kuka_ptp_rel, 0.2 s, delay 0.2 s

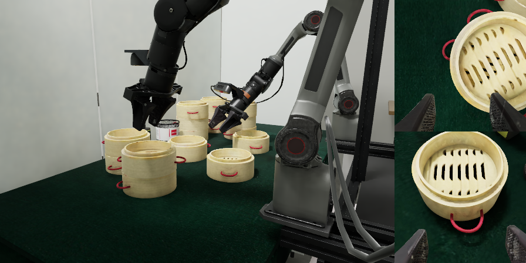R joints 17 108 -47 -79 -31 44, 361 -75 90, 40 65 -64, 87 -50 3, 65. L joints 7 80 -51 -4 43 7, 312 327 176, 39 3 -92, 5 -100 -1, 43. Camera -106 773 289, 53 -82 -22, -84 -54 0

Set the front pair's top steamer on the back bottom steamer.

R: PTP_REL {A1 -0.29, A2 1.24, A3 -0.92, A4 -0.38, A5 -1.10, A6 0.28}
R: GRIP(63.8)
L: GRIP(42.2)
